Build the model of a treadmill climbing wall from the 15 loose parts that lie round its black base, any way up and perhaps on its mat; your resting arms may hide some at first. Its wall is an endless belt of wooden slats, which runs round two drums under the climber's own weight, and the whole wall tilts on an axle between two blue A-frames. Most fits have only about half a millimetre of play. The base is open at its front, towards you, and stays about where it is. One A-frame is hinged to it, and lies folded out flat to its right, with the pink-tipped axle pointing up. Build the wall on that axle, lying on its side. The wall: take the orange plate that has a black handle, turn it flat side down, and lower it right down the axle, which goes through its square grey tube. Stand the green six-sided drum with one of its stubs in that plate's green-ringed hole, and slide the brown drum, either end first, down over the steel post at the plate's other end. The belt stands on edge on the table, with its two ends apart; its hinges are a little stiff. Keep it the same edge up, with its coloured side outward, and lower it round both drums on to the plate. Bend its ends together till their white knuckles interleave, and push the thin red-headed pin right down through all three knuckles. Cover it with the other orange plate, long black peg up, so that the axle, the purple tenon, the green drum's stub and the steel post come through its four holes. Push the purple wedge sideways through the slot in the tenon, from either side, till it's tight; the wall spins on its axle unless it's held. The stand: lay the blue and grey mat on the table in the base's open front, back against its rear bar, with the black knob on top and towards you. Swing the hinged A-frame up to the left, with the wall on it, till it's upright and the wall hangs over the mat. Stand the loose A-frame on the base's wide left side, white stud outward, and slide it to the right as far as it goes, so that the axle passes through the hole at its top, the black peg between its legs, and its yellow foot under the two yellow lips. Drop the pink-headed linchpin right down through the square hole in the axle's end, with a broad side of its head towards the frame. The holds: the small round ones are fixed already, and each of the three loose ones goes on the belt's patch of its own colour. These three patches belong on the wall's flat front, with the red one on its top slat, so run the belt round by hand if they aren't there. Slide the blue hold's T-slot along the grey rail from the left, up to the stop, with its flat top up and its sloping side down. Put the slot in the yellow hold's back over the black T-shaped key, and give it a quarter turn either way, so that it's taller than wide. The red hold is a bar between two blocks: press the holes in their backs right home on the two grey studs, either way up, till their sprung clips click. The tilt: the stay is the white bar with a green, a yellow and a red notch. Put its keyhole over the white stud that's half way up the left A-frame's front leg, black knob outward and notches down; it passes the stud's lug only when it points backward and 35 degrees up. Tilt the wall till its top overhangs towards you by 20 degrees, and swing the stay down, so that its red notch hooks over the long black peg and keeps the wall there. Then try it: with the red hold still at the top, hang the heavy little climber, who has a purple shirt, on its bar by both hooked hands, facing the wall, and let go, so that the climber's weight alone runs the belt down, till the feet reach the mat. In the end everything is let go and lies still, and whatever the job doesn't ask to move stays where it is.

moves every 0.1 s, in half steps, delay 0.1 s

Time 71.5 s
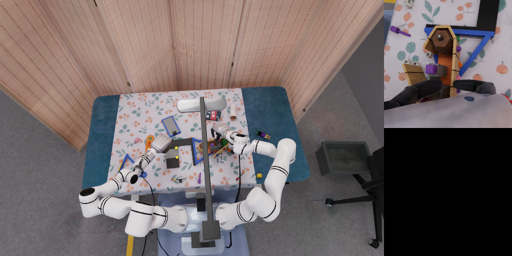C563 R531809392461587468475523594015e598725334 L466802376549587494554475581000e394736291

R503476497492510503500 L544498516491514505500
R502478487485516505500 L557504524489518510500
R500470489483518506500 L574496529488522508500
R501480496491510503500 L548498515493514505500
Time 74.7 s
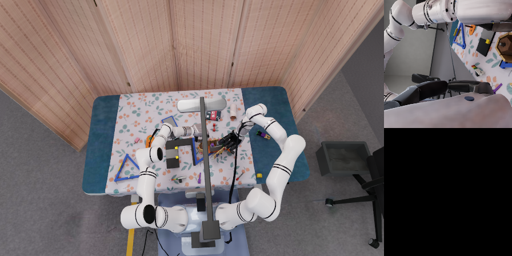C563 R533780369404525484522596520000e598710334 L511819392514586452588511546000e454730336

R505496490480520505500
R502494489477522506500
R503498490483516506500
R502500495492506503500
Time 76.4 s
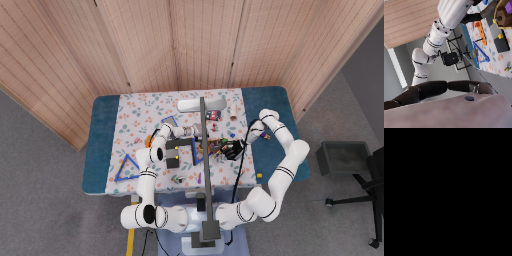C563 R533778363404511525501593463000e605718330 L511819391514586452588511546000e454730336

R501512491474528509500
R501514491473528508500
R501514491473526508500
R499516492474526509500
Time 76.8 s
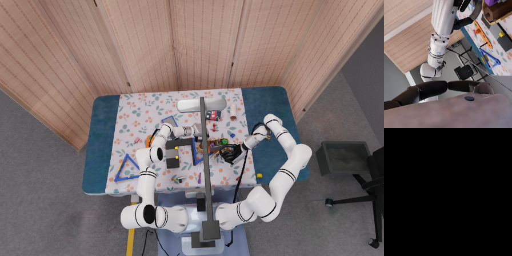C563 R533780361410512542486584447000e608722327 L511819391514586452588511546000e454730336

R500518494474526509500
R500520494473526508500
R498520494473526508500
R498522494474528509500
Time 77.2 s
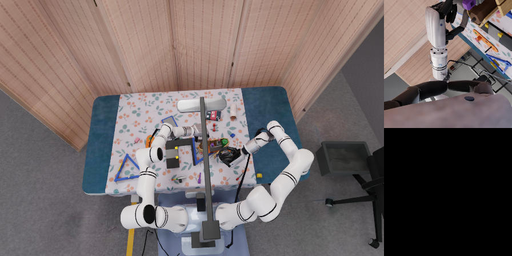C563 R533784360419517556470571436000e612728323 L511819391514586452588511546000e454730336

R498526494474528509500
R498528494471526508500e512520479
R497528497471526508500e508520480
R499532496473526508500
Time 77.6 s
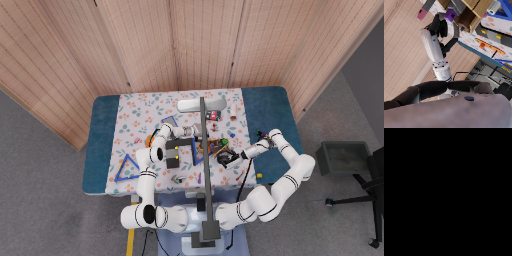C563 R532788359430524567453555431000e614733318 L511819391514586452588511546000e454730336

R498534494473528508500
R497536497473528508500
R497536497473526508500
R497540497471526508500
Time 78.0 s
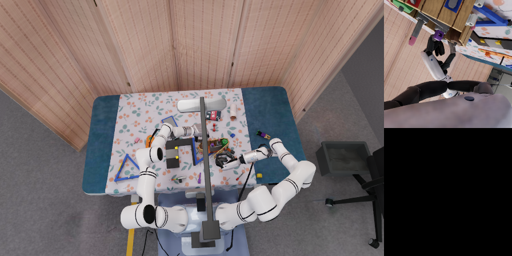C563 R532795359442535574437538432000e616739312 L511819391514586452588511546000e454730336

R495542498471528508500
R496544499473528508500
R496544499473528508500
R495550498473526508500
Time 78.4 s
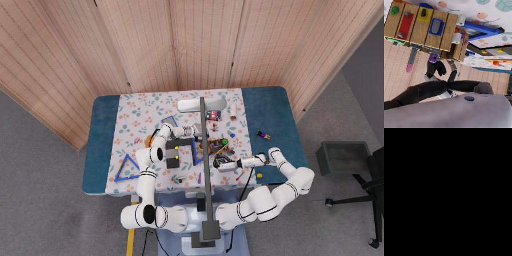C563 R531803359455547576422521441000e616745307 L511819391514586452588511546000e454730336

R495556498473526508500
R497558499472526506500
R497552499477522506500
R497542499482518504500
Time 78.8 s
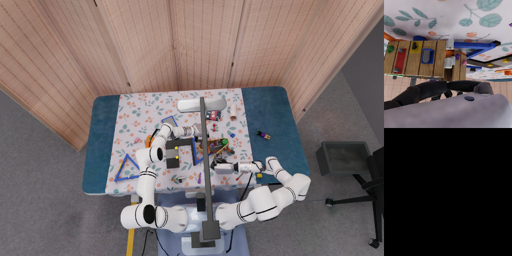C563 R530814359465559573412507453000e613752302 L511819391514586452588511546000e454730336

R498534501488512502500
R501528502494506502500
R501524502494504502500
R499518503
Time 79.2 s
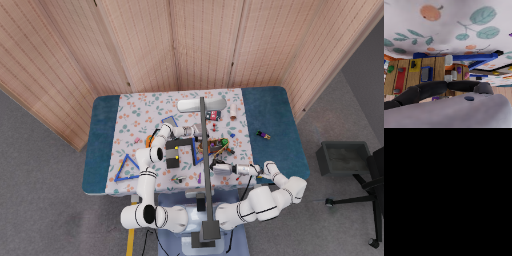C563 R530820360470564571409502460000e611757301 L511819391514586452588511546000e454730336

R497514503496502501500
R498514501496504501500
R498514501
R499514503497502499500
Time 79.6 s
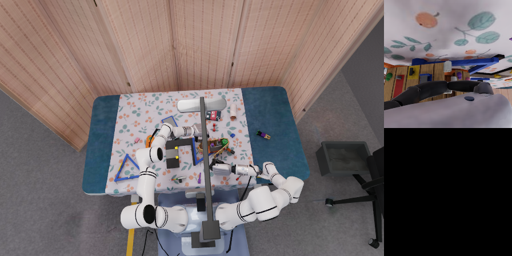C563 R529823360470565570408500461000e609759301 L511819391514586452588511546000e454730336

R498508501
hold
hold
hold
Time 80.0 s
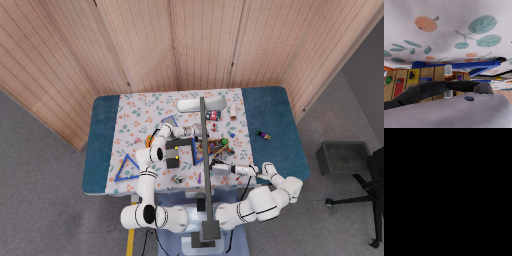C563 R529825360471566570408500462000e608760302 L511819391514586452588511546000e454730336

hold
R493502509
R484502521
R480500526
R480500528
R483500529
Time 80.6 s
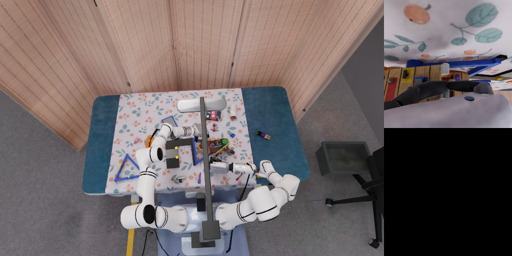C563 R526825364471566569408500462000e605760304 L511819391514586452588511546000e454730336

R485498529
R490498519
R493500515
R495500515
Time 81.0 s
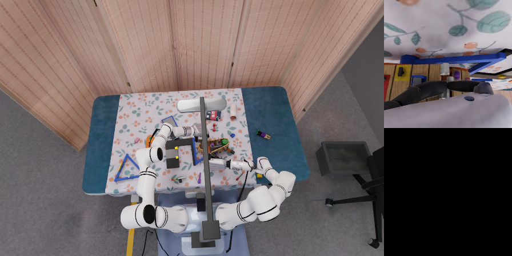C563 R523825368471566570408500462000e602761308 L511819391514586452588511546000e454730336

R493498517
R495498515
R495498515
R495500515
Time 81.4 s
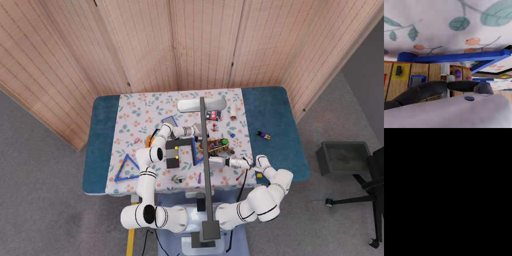C563 R522825371471566569408500462000e600761311 L511819391514586452588511546000e454730336

R496500512
R498498507
hold
hold
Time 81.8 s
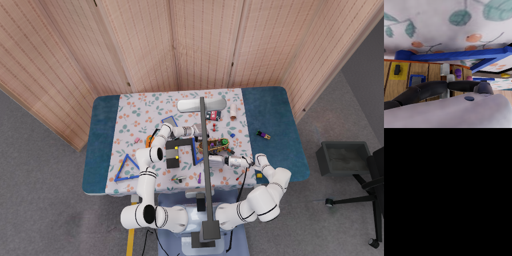C563 R521825373471566569408500462000e599761312 L511819391514586452588511546000e454730336

hold
R499498504
R500500506
R498500507
R498500507
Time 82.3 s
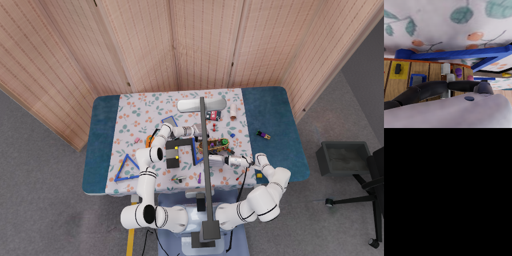C563 R521825374471566570408500462000e598761313 L511819392514586452588511546000e454730336

R498500507
R498500507
R498500505
hold
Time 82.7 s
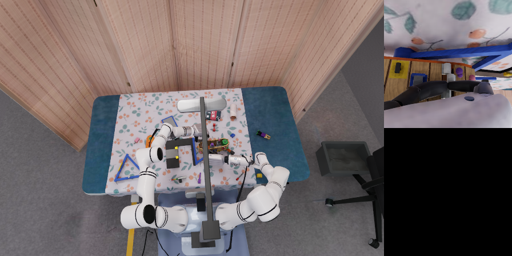C563 R521825375471566570408500462000e597761314 L511819392514586452588511546000e454730336

hold
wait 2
R502490482 L498498511
R507482466 L495494523
R518476460499492492514 L490478525
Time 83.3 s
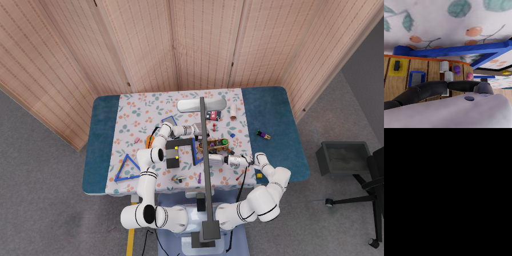C563 R521823373471566570408499462000e599760313 L512818394516586452588510547000e455732335

R525472463498484482506 L490462520
R530482470500476477500 L493472515
R530500477501472474500 L498492505
R529508479499470473506 L499504496
